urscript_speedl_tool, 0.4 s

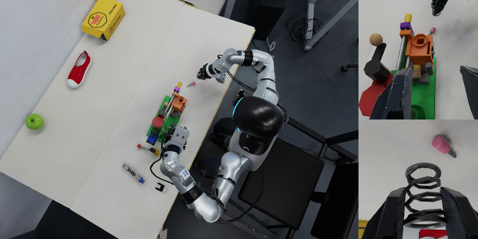R 99 1079 487, -49 86 15, -27 2 -96, 27. L 1 880 187, 19 50 85, 92 21 -33, 39. Camera 1159, 0 97 24, 100 0 0

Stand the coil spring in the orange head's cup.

speedl(in_tool([-0.064, 0.054, -0.075, -0.01, -0.01, -0.04]), a=5) # right
rq_move(255) # right
speedl(in_tool([0.000, -0.029, 0.000, -0.08, 0.00, -0.31]), a=5) # left
rq_move(129) # left
